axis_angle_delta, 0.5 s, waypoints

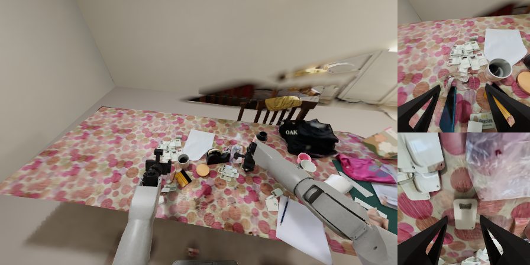R 651 -279 18, -1 0 -100, 93 -37 -1, 64. L 598 277 160, 79 5 -61, -2 -99 -12, 89. Base. Camera 156 61 882, 69 -1 -72, 0 -100 1

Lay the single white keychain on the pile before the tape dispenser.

right position: 0.2 0.0 -0.8; rotation: -0.42 -0.91 -0.02 0.8; gripper: 6.6
base: 0.0 0.0 0.0
